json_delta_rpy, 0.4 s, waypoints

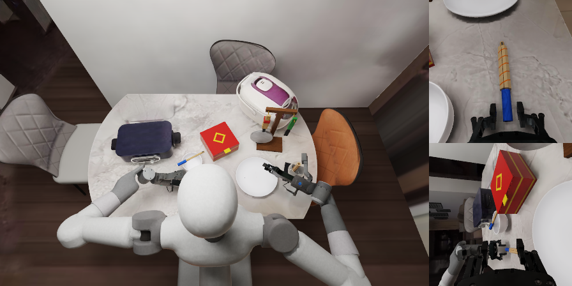R 317 -258 174, 58 77 -29, 0 -35 -94, 41. L 272 117 32, 2 -81 -59, -100 -2 -1, 31. Camera -95 -10 1202, 47 1 -88, 0 -100 -1

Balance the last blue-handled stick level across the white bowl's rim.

{"right": {"rotation": {"roll": 0.1, "pitch": 0.0, "yaw": -0.1}}, "left": {"position": {"x": -1.0, "y": -4.8, "z": -13.5}, "rotation": {"roll": -0.1, "pitch": 0.6, "yaw": 0.4}, "grip": 0.00}}
